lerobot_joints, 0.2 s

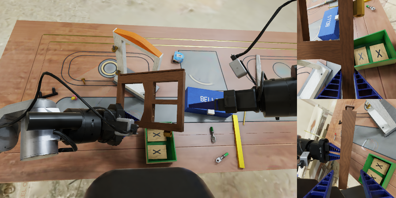R joints -17 -92 -20 -110 -143 75 -77, 320 -187 308, 23 81 -53, 37 -58 -73, 51. L joints -59 70 -36 -138 86 50 111, 302 -23 191, 18 -79 -58, -93 6 -37, 22. Camera 141 -7 723, 43 -10 -90, -5 -99 9
{"right_j1.pos": -16.5, "right_j2.pos": -92.5, "right_j3.pos": -20.0, "right_j4.pos": -109.5, "right_j5.pos": -143.1, "right_j6.pos": 74.5, "right_j7.pos": -76.7, "right_grip.pos": 49, "left_j1.pos": -59.2, "left_j2.pos": 70.0, "left_j3.pos": -35.6, "left_j4.pos": -138.1, "left_j5.pos": 85.8, "left_j6.pos": 50.1, "left_j7.pos": 110.9, "left_grip.pos": 21}

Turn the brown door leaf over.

{"right_j1.pos": -15.1, "right_j2.pos": -92.8, "right_j3.pos": -21.2, "right_j4.pos": -110.3, "right_j5.pos": -143.3, "right_j6.pos": 72.5, "right_j7.pos": -72.1, "right_grip.pos": 49, "left_j1.pos": -59.2, "left_j2.pos": 70.0, "left_j3.pos": -35.6, "left_j4.pos": -138.1, "left_j5.pos": 85.8, "left_j6.pos": 50.1, "left_j7.pos": 110.9, "left_grip.pos": 0}
